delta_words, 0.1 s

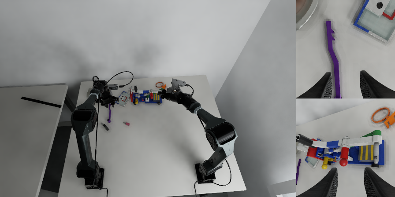R 87 841 611, -44 67 60, 88 46 13, 36. L -259 954 601, 5 100 7, 100 -5 6, 38. Camera 1029, 0 82 57, 100 1 0

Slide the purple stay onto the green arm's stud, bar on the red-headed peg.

R down 3 tipaway 0 open 1 L left 10 down 19 near 11 tipnear 4 ccw 1 tipleft 3 open 1
